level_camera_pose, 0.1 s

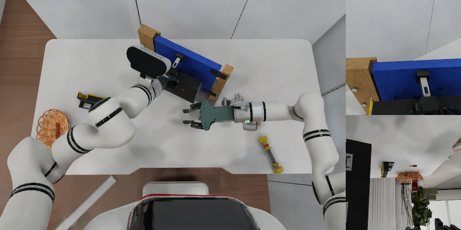R 52 645 165, -97 26 0, 0 0 -100, 28. L -4 625 299, 34 70 63, 89 -1 -46, 24. Camera 872, 1 97 25, 100 -1 0
R513661291403526500500500400028 L499656325534570563589499454024

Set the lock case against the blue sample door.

L500656326534570563588500453000
